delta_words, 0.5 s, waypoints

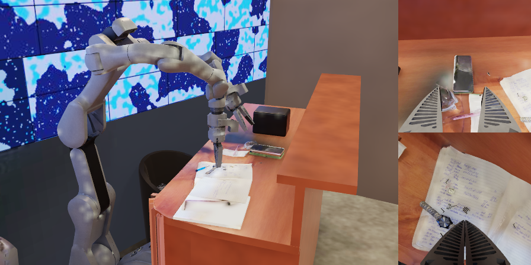R 87 797 1757, 3 99 -12, 24 -12 -96, 0. L 247 700 2018, 53 81 -25, -41 -1 -91, 95. Camera 837, 0 34 94, 100 0 0

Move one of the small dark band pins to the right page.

R left 4 up 10 near 87 tipaway 0 L right 0 tipaway 0 open 1
